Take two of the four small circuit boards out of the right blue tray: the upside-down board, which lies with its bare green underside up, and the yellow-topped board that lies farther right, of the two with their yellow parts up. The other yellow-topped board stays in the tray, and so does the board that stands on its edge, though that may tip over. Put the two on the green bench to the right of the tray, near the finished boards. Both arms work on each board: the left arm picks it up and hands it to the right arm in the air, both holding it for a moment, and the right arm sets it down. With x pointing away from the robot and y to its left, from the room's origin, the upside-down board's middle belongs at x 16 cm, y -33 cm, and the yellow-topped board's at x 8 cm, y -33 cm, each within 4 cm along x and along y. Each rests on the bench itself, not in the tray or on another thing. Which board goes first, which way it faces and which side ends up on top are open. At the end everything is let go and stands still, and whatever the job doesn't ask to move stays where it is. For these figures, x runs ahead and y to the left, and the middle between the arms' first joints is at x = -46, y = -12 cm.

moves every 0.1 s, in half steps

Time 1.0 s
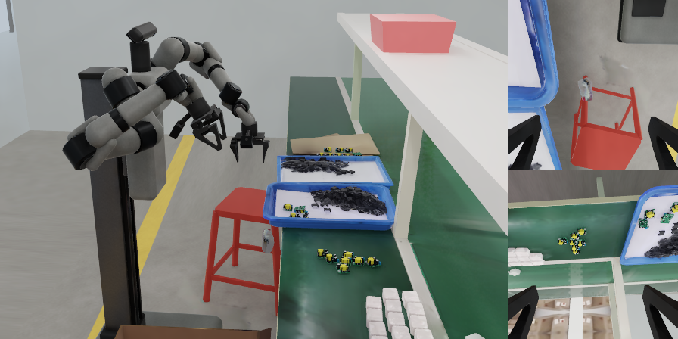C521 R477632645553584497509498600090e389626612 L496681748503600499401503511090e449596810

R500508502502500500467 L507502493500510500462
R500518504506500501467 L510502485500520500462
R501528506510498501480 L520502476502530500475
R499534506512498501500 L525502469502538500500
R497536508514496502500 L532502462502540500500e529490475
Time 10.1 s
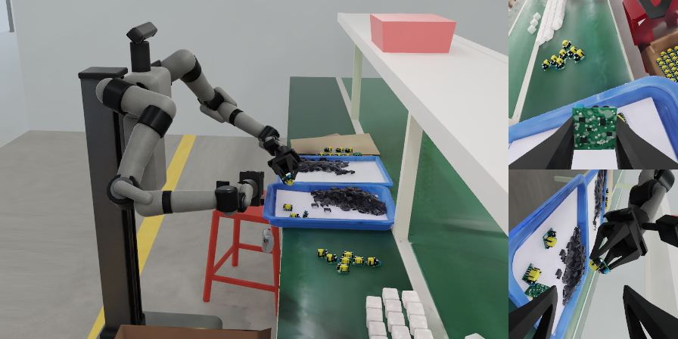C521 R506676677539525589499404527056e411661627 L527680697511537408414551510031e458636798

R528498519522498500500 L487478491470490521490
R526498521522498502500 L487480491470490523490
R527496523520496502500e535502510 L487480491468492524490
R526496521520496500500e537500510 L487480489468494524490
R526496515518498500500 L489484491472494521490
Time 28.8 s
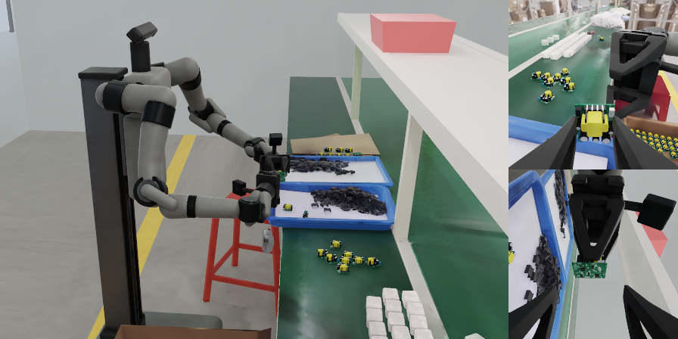C521 R517675686533501594500400501056e426664637 L520674695514506401401499485029e448646799

R504500498 L502488498
R504500498 L502490498
L502492498
L502494498
hold
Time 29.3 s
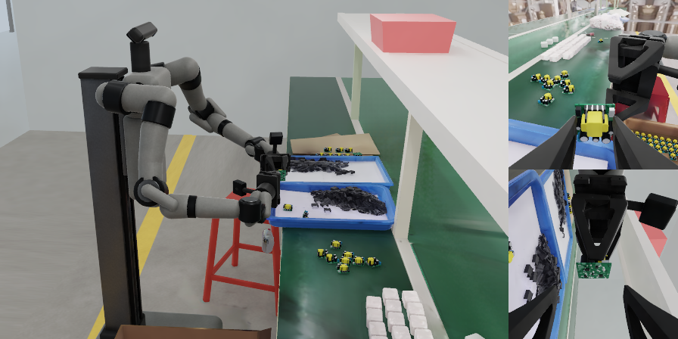C521 R517675686533500594500400501056e427664637 L521673695514506401401499486029e449646799

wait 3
R505498512
R511496523
R514496533
R515498529
R514498523
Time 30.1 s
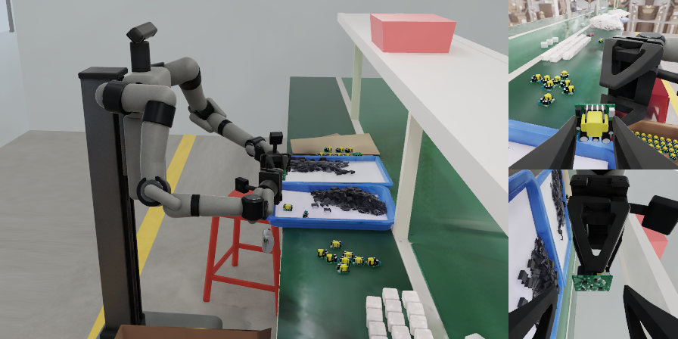C521 R519674692533500594499400500056e428665639 L521673695514506401401499486029e449646799

R509500513
R507500513498504502500
R507502511
R505500513
R503500512
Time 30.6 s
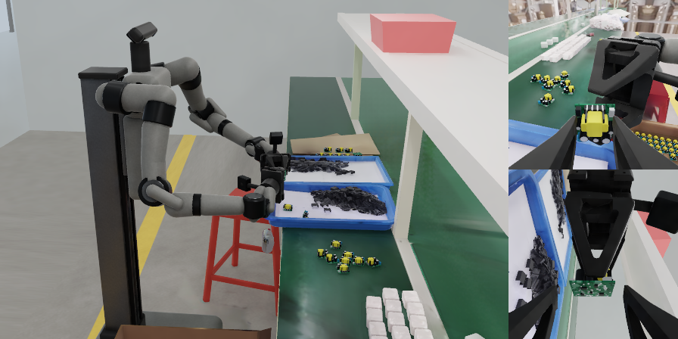C521 R521674694534501594500400501056e429665640 L521673695514505401401499486029e449646799

R505500512
R505500512
R505500512
R503500510
R502502504
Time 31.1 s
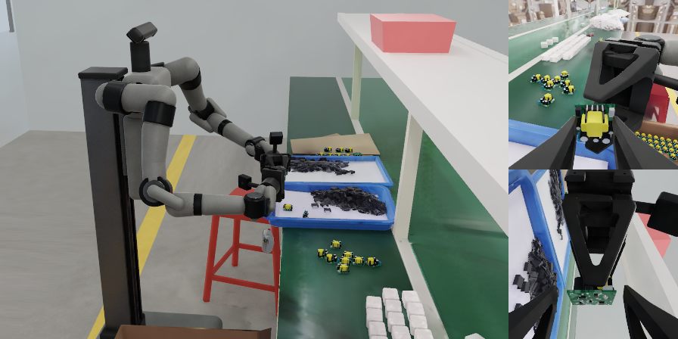C521 R521674696534501594501400500056e429666641 L521673695514505401401499486029e449646799

R502502502500502500464
R502500502500502500464
R502500502500502500478
R502500502498500500487
R502500500498500500487
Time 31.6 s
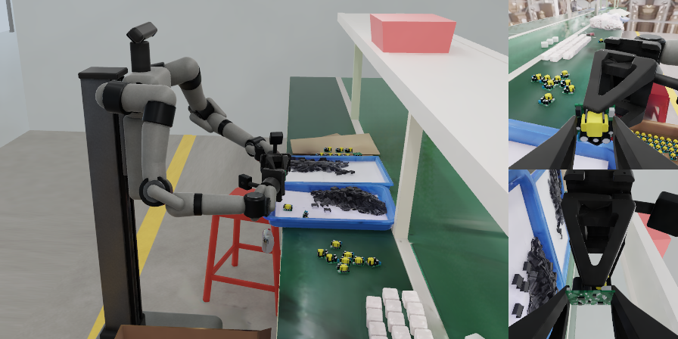C521 R522674696535501594500400501034e429666641 L521673695514506401401499486029e449646799

R500502500500500500487
hold
hold
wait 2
L500500500500500500524
L500500500500498500524
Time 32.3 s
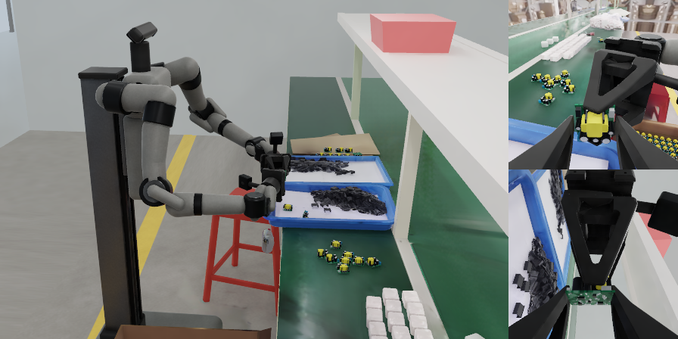C521 R522674696535501594500400501034e429666641 L521673695514506401401499486042e449646799

L500502500500500500518
hold
hold
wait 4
R503500490 L499500510
R504500479 L496498521
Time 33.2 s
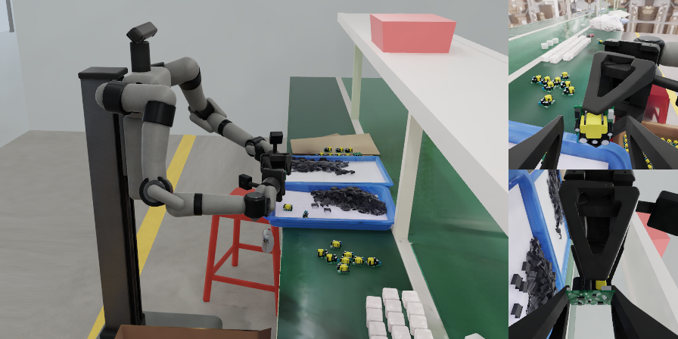C521 R522674696535500594500400500034e429665640 L521673695514505401401500486051e449645800

R508502461488502501490 L496500535
R513502448478504502490 L495500543
R517504434466508504490 L493502545
R521504431460508502490 L491502543
R525502431458508502490 L492502539
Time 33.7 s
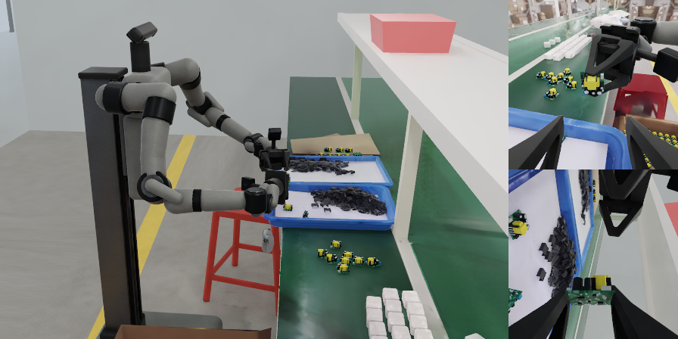C521 R525676683538522590504403522034e430659632 L520672705514505401401500486051e446641805

R529500431458510500490 L494502535
R531504430458510500490 L495500525
R531508432458508502490 L496502519
R533514434458510502490 L495500509
R535520434458510502490 L498500504
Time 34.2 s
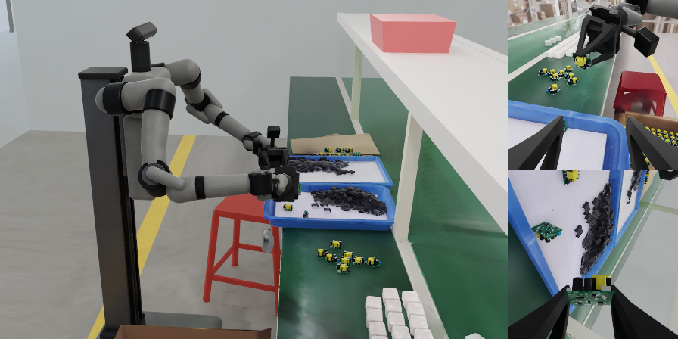C521 R533676667544551574506416554034e433649624 L519672709514506401401500486051e445639807

R532532438458510504490
R530538440458510504490
R530538444458510502490
R529544449458510504490
R524554457460510504490
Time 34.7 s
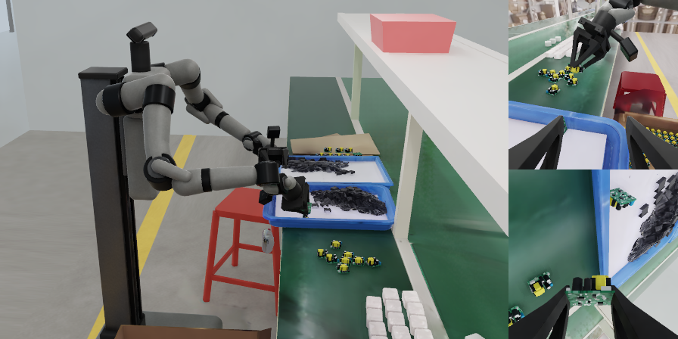C521 R539687654547575548514441579034e437644623 L519672709514505401401500486051e445639807

R522558463460510504490
R517562474460508504490
R516562480460508502490
R512558485460510502490e505524524
R507554489460510502490e503526524
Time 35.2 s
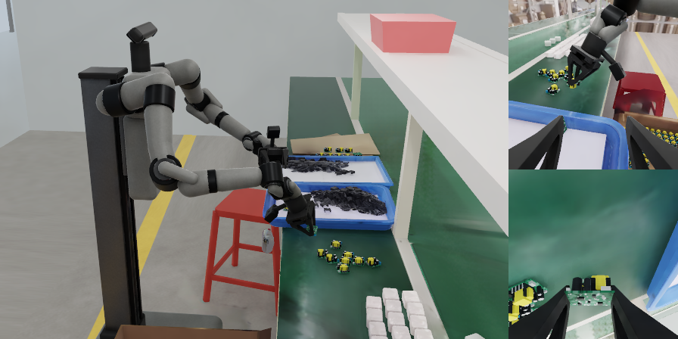C521 R543702647547587514522473594034e440647627 L519672709514505401401499486052e445639807

R504544498462508502490
R500538502462508502490
R504522498468508501490
R502516500474506501490
R502510498486504499490
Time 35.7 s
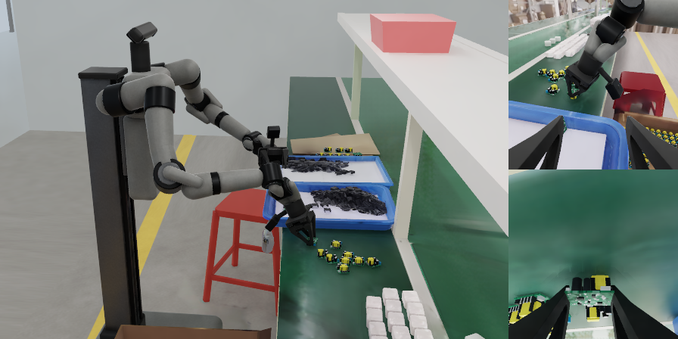C521 R543709647545589488528499596034e441650631 L519672709514505401401499486052e445639807

R502506500
R500504496
hold
R498502500498500500516
R498502500498500500516
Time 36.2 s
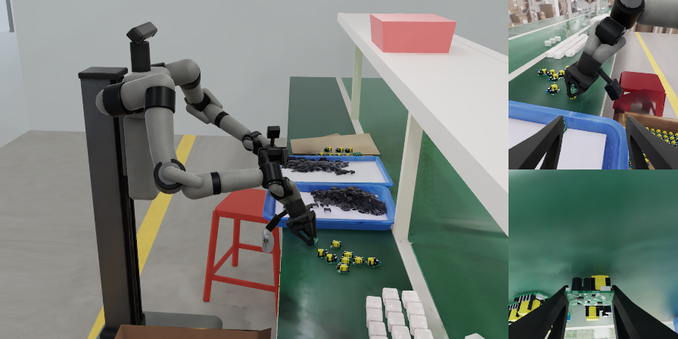C521 R544710647545588487528500596042e441651631 L519672709514505401401499486052e445639807

R498504498498500500513
R500502496
hold
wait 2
R500486500
R498472500
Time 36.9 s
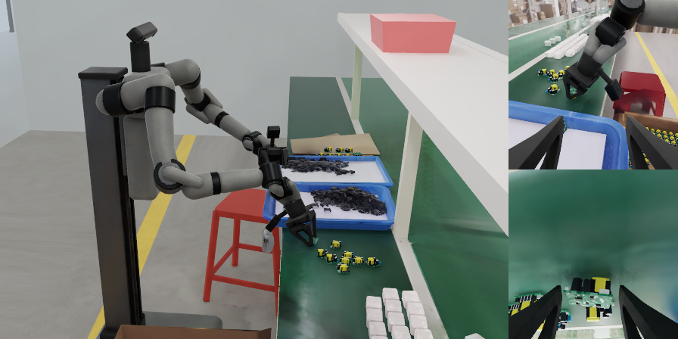C521 R544709647545588486528501596049e441651631 L519672709514505401401499486052e445639807

R498448502
R496438496
R495454494
R496462498
R494464499
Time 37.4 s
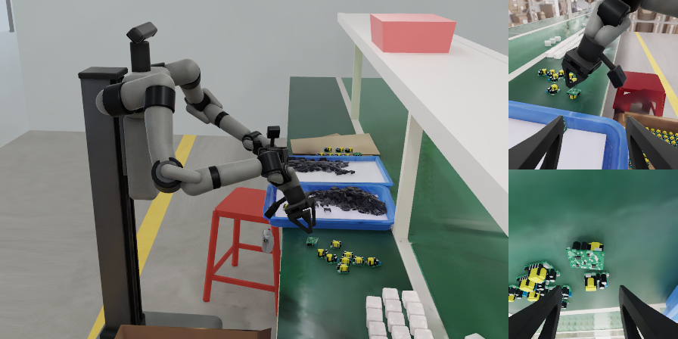C521 R542699648545588486529500596049e440649629 L519672709514505401401499486052e445639807

R496464496
R496470496
R496474496
R498476498
R498480496
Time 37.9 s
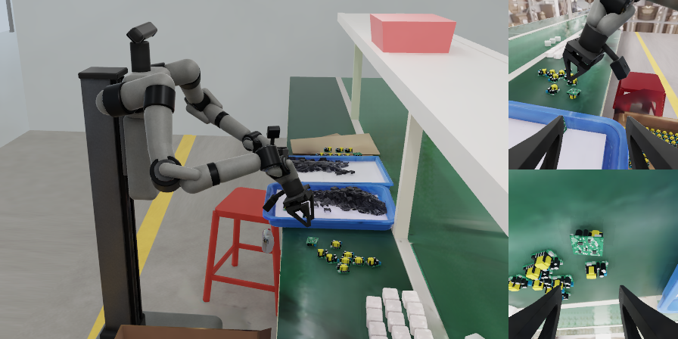C521 R541694648545588486529500596049e439647627 L519672709514505401401499486052e445639807

R498480498
R498480498
R498480498
R500482496e500502502
R500486496e500504504
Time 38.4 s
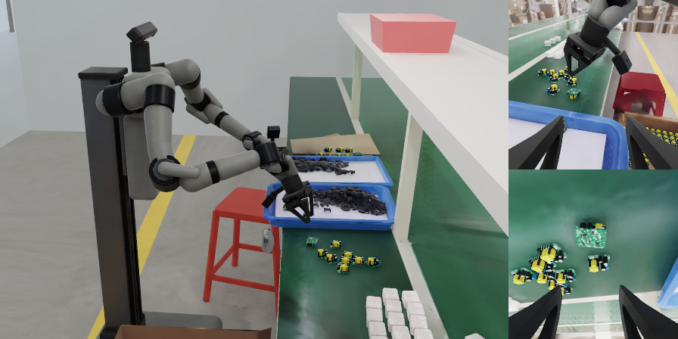C521 R541690647545588485529502596049e439647626 L519672709514505401401499486052e445639807

R500492498
R499498506
R499498506
R499498506
hold
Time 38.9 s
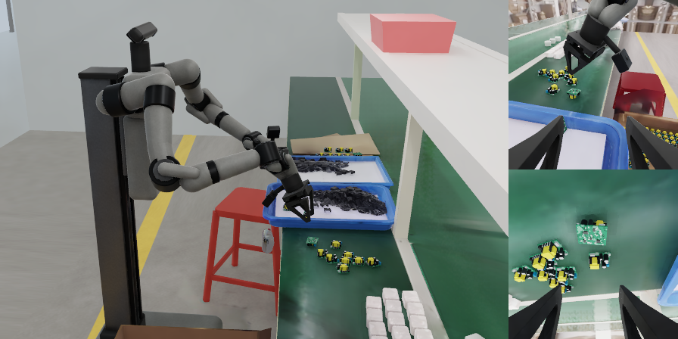C521 R541690647545588485528501596049e439647627 L519672709514505401401499486052e445639807

hold
hold
hold
hold
hold
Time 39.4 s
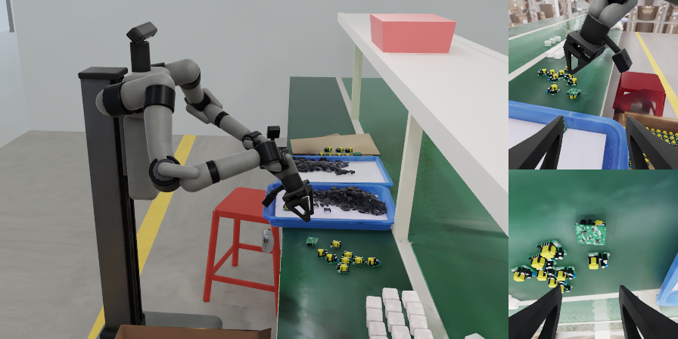C521 R541690647545588486528501596049e439647627 L519672709514505401401499486052e445639807

hold
hold
hold
hold
hold
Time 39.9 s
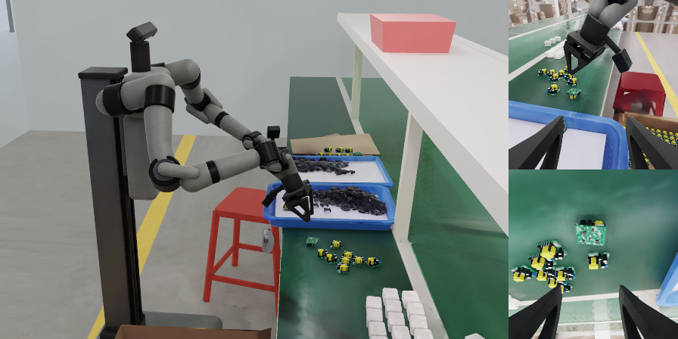C521 R541690647545588486528501596049e439647627 L519672709514505401401499486052e445639807

hold
hold
hold
hold
hold
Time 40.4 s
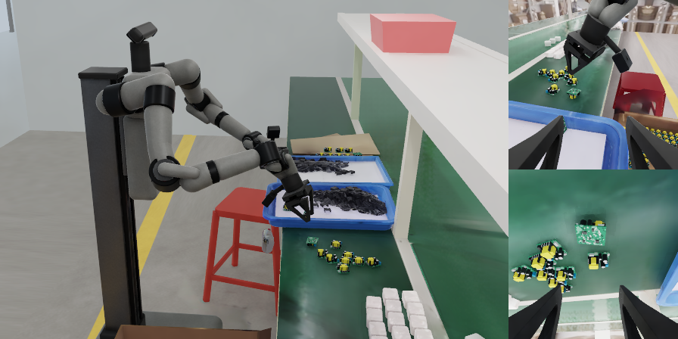C521 R541690647545588486528501596049e439647627 L519672709514505401401499486052e445639807

done
